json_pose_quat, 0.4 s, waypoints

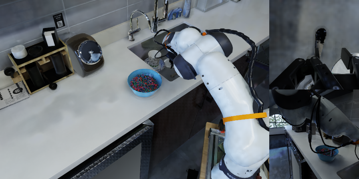R 341 -665 40, 21 -9 -97, 89 -40 23, 44. Camera 257 466 1022, 21 -65 -73, -95 -31 0
{"arm": {"position": [0.341, -0.665, 0.040], "rotation": [0.097, 0.834, 0.539, 0.061], "gripper": 0.044}}

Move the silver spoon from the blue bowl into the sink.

{"arm": {"position": [0.339, -0.657, 0.147], "rotation": [0.087, 0.834, 0.542, 0.055], "gripper": 0.084}}
